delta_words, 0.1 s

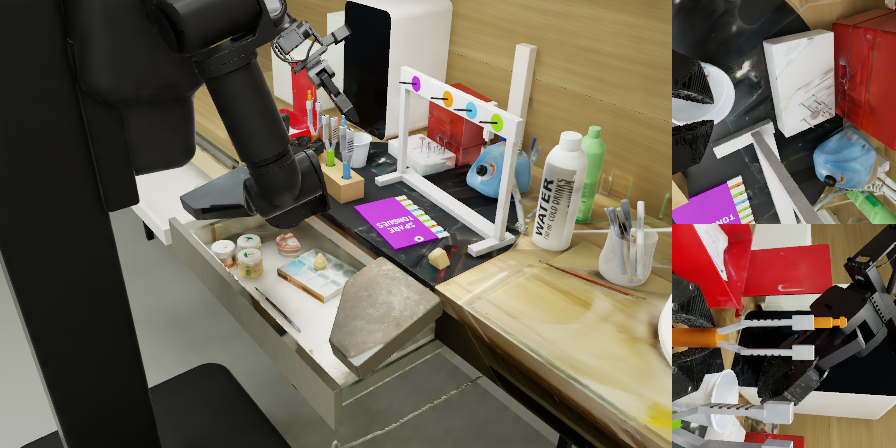R -62 648 1466, 40 6 92, 92 1 -40, 18. L 40 614 1518, 60 73 -31, 7 -44 -89, 16. Camera 737, -1 52 85, 100 1 0

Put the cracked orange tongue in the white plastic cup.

R down 2 away 1 tipaway 0 close 18 L right 0 tipaway 0 close 1
